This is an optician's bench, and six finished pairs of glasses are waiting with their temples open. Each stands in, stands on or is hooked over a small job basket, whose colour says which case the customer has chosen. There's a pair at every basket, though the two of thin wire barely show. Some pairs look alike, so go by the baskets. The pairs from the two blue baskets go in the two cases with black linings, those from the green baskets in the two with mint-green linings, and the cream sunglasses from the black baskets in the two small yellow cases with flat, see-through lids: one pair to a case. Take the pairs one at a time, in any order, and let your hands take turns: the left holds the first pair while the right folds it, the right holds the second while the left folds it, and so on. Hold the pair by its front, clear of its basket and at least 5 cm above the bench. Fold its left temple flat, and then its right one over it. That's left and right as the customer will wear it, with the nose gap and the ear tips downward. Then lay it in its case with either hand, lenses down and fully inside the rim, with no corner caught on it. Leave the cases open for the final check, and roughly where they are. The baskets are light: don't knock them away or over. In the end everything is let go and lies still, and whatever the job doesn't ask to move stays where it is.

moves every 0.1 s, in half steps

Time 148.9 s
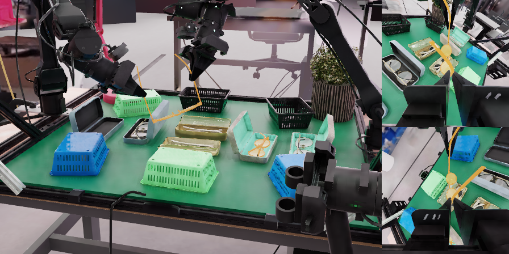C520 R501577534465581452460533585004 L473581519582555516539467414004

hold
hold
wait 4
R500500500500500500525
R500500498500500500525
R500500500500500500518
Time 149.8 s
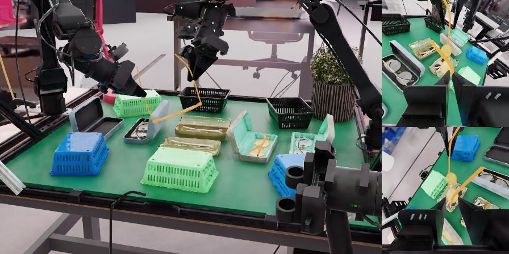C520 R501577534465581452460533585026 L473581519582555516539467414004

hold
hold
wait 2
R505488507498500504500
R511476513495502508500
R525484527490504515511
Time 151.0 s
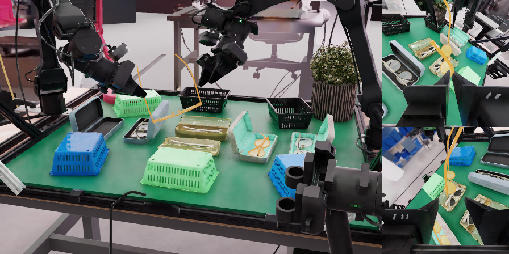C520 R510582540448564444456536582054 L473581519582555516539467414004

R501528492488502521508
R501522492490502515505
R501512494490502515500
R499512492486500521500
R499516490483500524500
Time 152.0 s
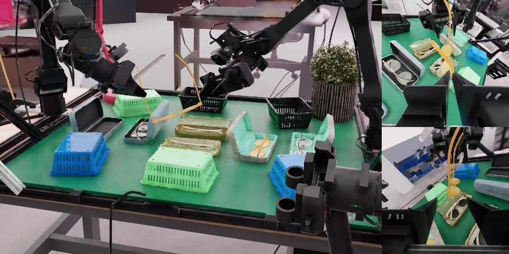C520 R510588536433536435446537576060 L473581519582555516539467414004

R500508496493498509500
R501506494493498509500
R499508494493498511500
R500506496495500508500
hold
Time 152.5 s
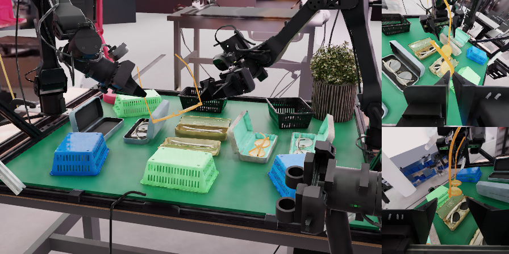C520 R510590535431526433442536573060 L473581519582555516539467414004

hold
hold
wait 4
R490506495500506502500
R483510486500510504500
R474514481500516504500
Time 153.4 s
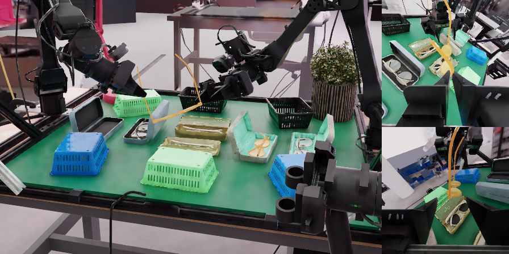C520 R508591533427525436445535576060 L473581519582555516539467414004

R472516481500518504500
R481512486502512504500
R487506493500508502500
R487504493500508502500
R483506490500510502500
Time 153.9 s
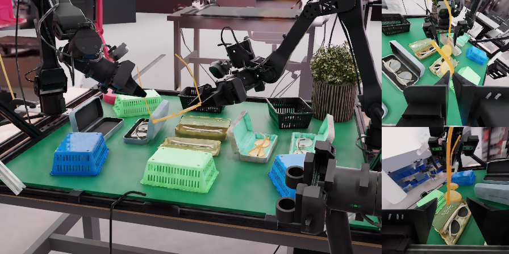C520 R503593530421523444452533581060 L473581519582555516539467414004

R485506492500510502500
R490504497500506502500
R492502497500506502500
R492504495
R491502493500506500500
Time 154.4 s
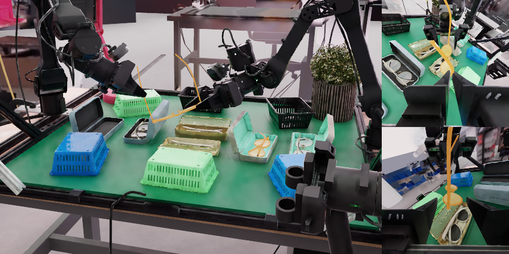C520 R500594529417522449456532584060 L473581519582555516539467414004

R494502497
R494502495500504500500
R492502497500504502500
R492502497500506502500
R496502498500504500460
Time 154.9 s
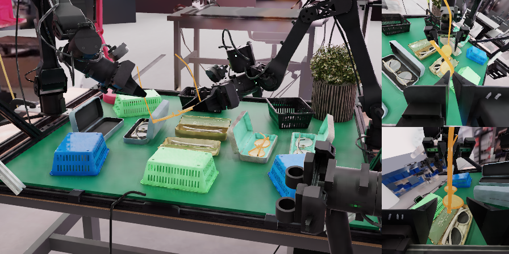C520 R498595528415522452460531586054 L473581519582555516539467414004

R498502500500502500460
R500502500498500500460
R500502500498500500460
R500500500500500500460
R500502498500500498460
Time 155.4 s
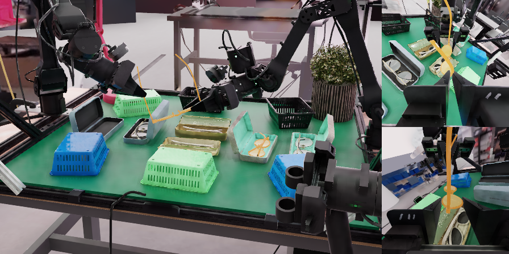C520 R498595528415521453460531586042 L473581519582556516539466414004

R500500500
hold
hold
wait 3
L494496501500500500514
L490492501502500500509
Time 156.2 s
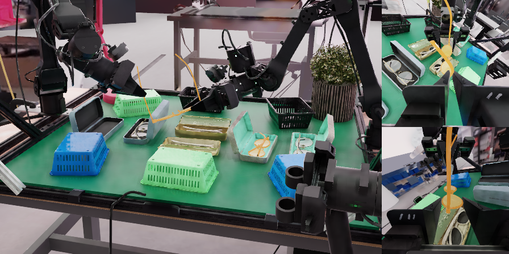C520 R498595528415522453460531586042 L472581519582556516539467414009

L482484498502502500507
L478476496
L477472491495506513500
L481472488487510527500
L487472487484514535493
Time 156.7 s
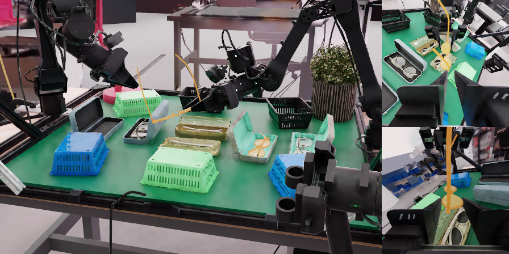C520 R498595528415522453460531586042 L467575517575565509539467414011

L491472487484514535493
L501468492484514533490
L508466497484514533500
L527468509484516535500
L540474518484516535500
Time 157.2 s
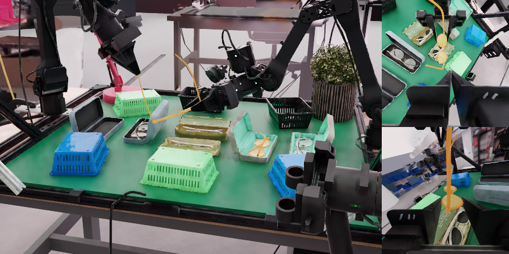C520 R498595528415522453460531586042 L471567517552585491539467414000

L555484528489512527500
L559488531492508517500
L551494528495506512500
L553496528495506512500
L559496529495506512500
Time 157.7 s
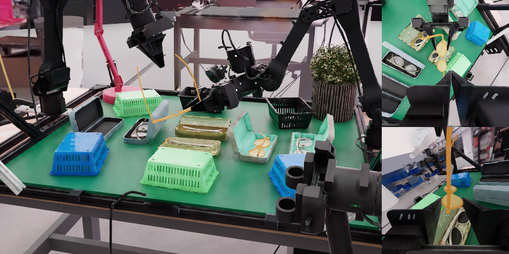C520 R498595528415522453460531586042 L485565525538591483539467414000

L556498526497504508500
L554496524497504508500
L561494527497502508500
L548494521495502506500
L531498526
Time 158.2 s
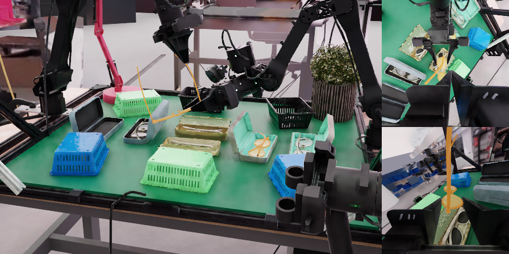C520 R498595528415522453460531586042 L498564531533592479539467414000

L526504535
L525518533
L520530522
L488532497
L460526476
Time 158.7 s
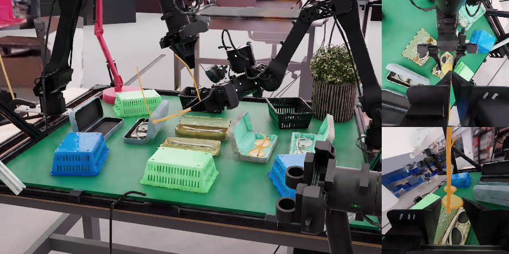C520 R498595528415522453460531586042 L499569535532592479539467414000

L452534461
L462546462
L477540475
L486542476
L491554473
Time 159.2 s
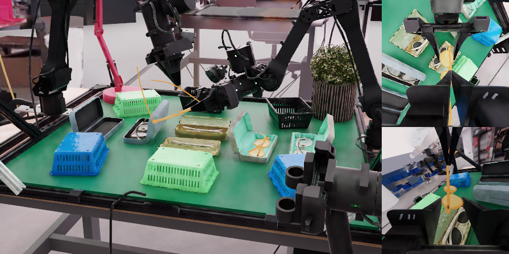C520 R498595528415522453460531586042 L492579528532592479538467414000

L493548475
L496538481
L502538484
L500532486
L499518492
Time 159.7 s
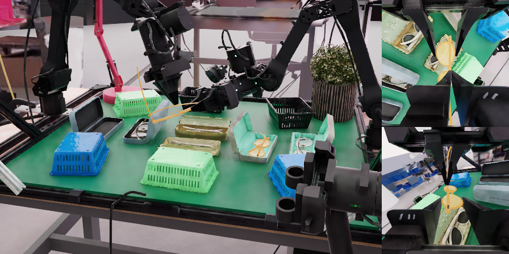C520 R498595528415522453460531586042 L491589524532592479538467414000

L498494500
L493480505
L483448508502498498500
L473426509502498496500
L454416493503498492500
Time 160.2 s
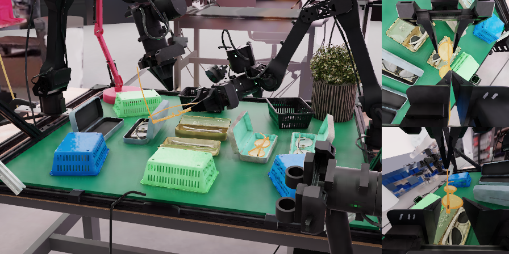C520 R498595528415522453460531586042 L487578525534592481539467414000

L442422480503496490500
L437454467503496488500
L440482461503496490500
L455498469503498494500
L460506482502498496500
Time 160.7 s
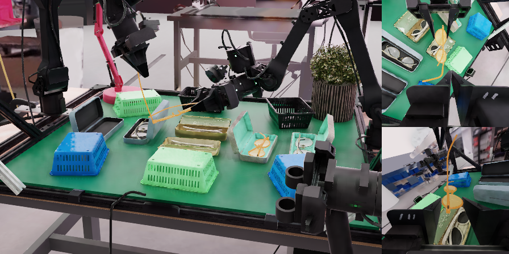C520 R498595528415522453460531586042 L473570518542590485538467414000

L459516492502498496500
L464530500
L477536510
L506526515500498498500
L531512515
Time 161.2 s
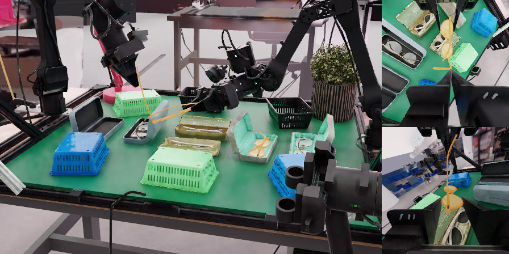C520 R498595528415522453460531586042 L469576519544589486539468414000

L554508520500498496500
L564514521503498494500
L543510513
L540522506502500496500
L548534505502500496500
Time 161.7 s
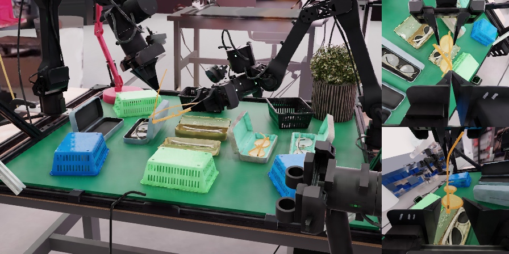C520 R498595528415522453460531586042 L481580523547587488539467414000

L542532506
L532528503500498496500
L528530499
L528530499
L516516500
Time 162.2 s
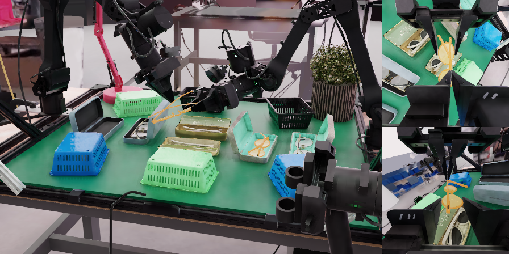C520 R498595528415522453460531586042 L489587524549586489539467414000

L510512499
L512512499
L506506501500500500518
L498496500500500500518
L496498498500502500514
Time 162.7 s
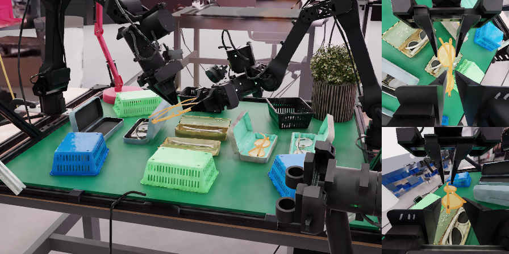C520 R498595528415522453460531586042 L490588524549587489539467414015

L500504498
L502508498
L504510498
L504510496
L502512496
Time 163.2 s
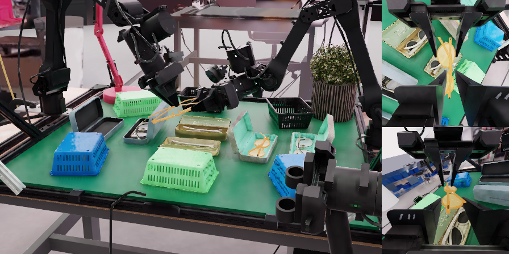C520 R498595528415522453460531586042 L491589523549586489539467414017

L500510496
L500504498500500500483
L500500498500500500483
L498502500500500500492
hold
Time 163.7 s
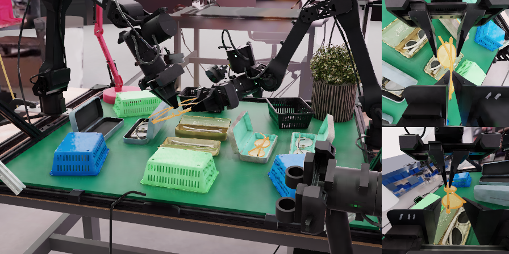C520 R498595528415522453460531586042 L491590523549586489539467414004

hold
hold
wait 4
R500500500500500500518
R500500500500500500518
R506498505500500502516 L487502495
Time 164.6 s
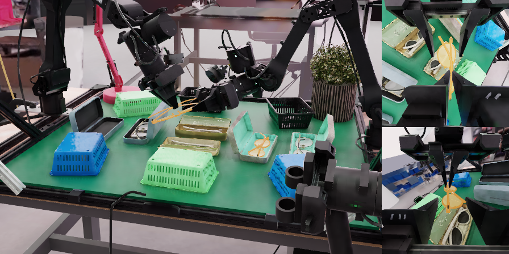C520 R498595528415522453460531586057 L490591523549586489538467414004

R511498507 L475506491
R519496512 L453506505502492504496
R525496513 L439504522503486508496
R525496513 L441502526505486509496
R527494515 L444504532505488509496
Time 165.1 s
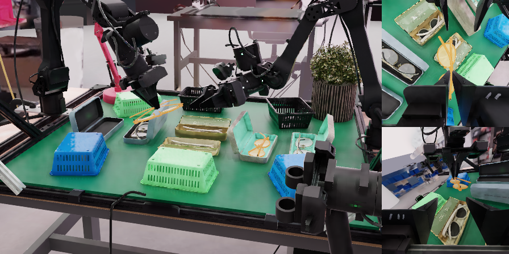C520 R503593531414521453460531586058 L478592526545589495546472416004

R533494516 L445504540505486509496
R534494518 L443506546505484509496
R532496518500502500500 L444508550505484509496
R530496517 L446510553505484509496
R530496517 L446512553503484510496
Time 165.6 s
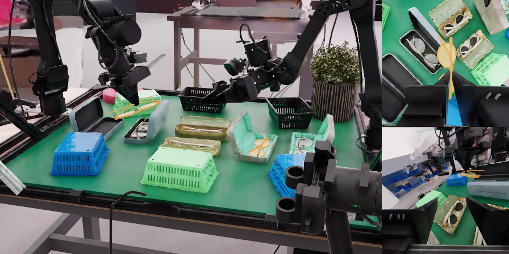C520 R511591535414521454461531587058 L464593538538592505559479422004

R519496510 L469508531501490506496
R517498508 L469508531503490506496
R519496508 L459512542503486506496
R523496511 L452514549503484508496
R519498510 L450518551505482511496
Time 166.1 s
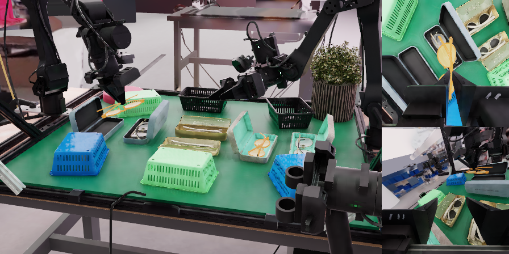C520 R516590538414521454461531587058 L453596548531594511569486429004

R517498510 L450518549505482511496
R513498507 L462516538503486508496
R512498505 L464514534503484508496
R510498505 L464518534503482510496
R508500503 L473514525501484508496
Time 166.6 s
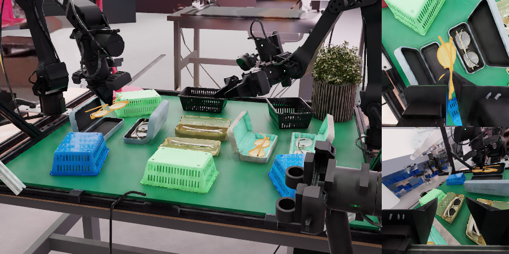C520 R519589540414520454461531587058 L443600558521596519579494439004

R508500503 L482514518501484510496
R510500503 L484518516503480512496
R508498503 L489512513503484508496
R508498505 L493512507501484508496
R510500505 L495514506501482510496
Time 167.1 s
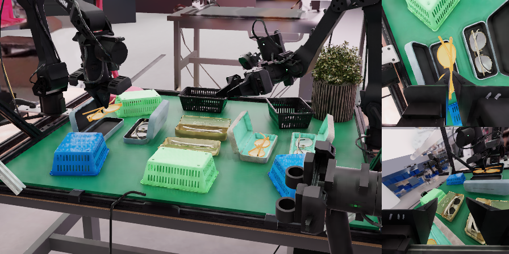C520 R520589540414520454461531586058 L440603561511597522586501449004

R512500505 L496516504503476512496
R510498505502498498500 L496514502503476512496
R508500503 L498510500501484508496
R506498503 L500508500499488506496
R506500503 L502508500499488508496
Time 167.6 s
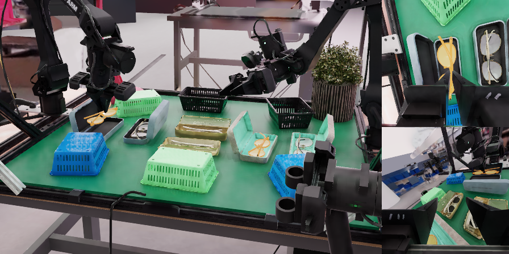C520 R522588542414521453460531587058 L439606561498597524593510465004

R506500503 L500510500501484508496
R506500503 L500506500501488506496
R504500502 L500506500501490506496
R506500503 L502508500499488508496
L500506500499490506496
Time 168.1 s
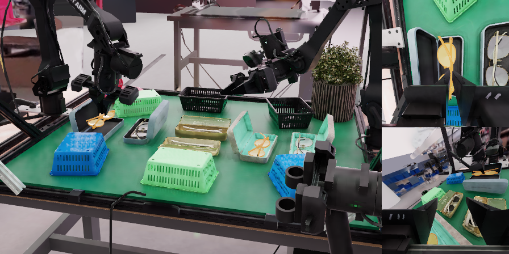C520 R524588543414521453460531586058 L439608561489596524595517475004

hold
hold
hold
hold
L504506498500500498496
L508512497
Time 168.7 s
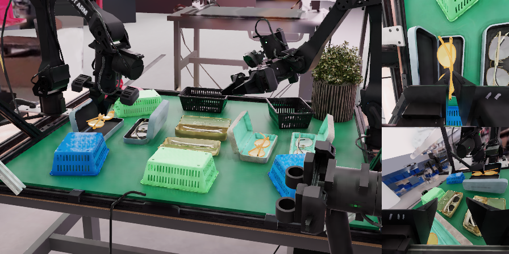C520 R524588543414521453460531586058 L439609561488596524596517477004

L506520499
L504522500
L500518500
L500510500
L500508500
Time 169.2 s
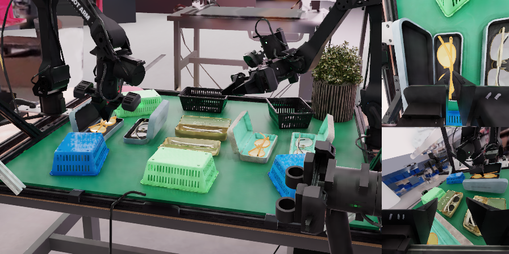C520 R524588543414521453460531586058 L440613561489597524596516477004

L500510500
L500510500
L498510502
L500508500
L500508500
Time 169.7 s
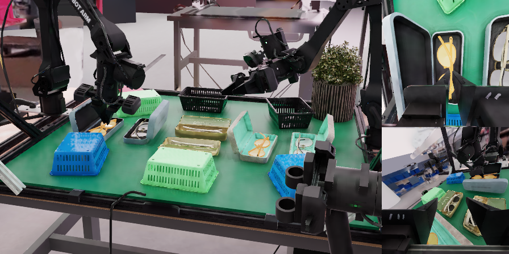C520 R524588543414521453460531586058 L440615561489597524596516477004

L500508500
L500504500502500498514
L498502502502500500512
L500502502500500500510
hold
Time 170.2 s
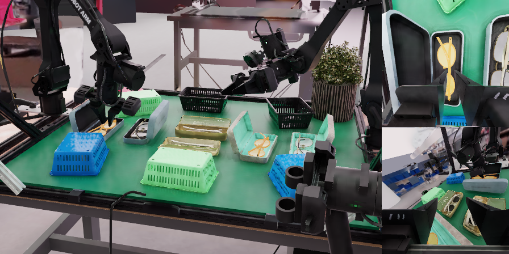C520 R524588543414521453460531586058 L440616561490596524596516477015

hold
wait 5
L500488500
L498474500
L496442500
L492418503
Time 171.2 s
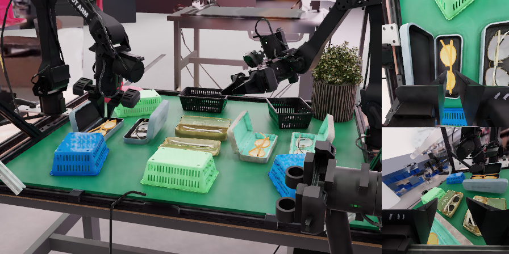C520 R524588543414521453460531586058 L440611561490597524596516477015

L487406507502500500522
L483408508502500500522
L487432507500500500521
L491456505500500500509
L496482502500500500505
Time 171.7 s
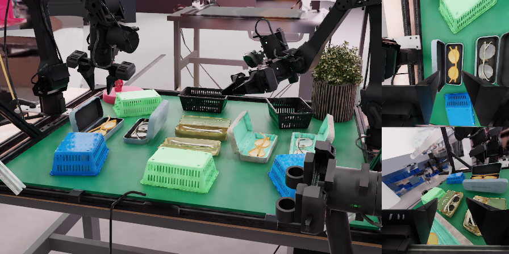C520 R524588543414521453460531586058 L437592562490596525596516477043

L500494498
hold
hold
hold
hold
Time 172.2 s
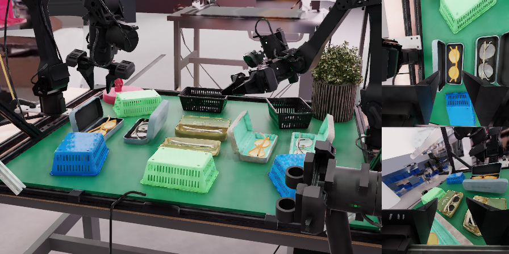C520 R524588543414521453460531586058 L437591562490596525596516476043

hold
hold
hold
hold
hold
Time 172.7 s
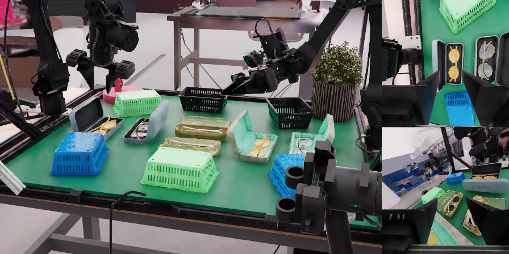C520 R524588543414521453460531586058 L437591562490596525596516476043

hold
hold
hold
hold
hold
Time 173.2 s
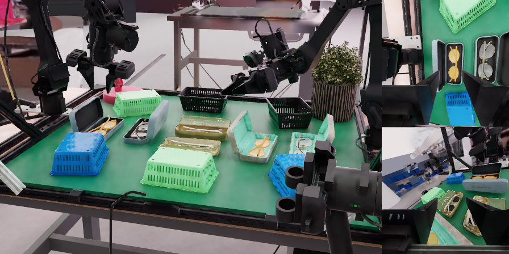C520 R524588543414521453460531586058 L437591562490596525596516476043

done
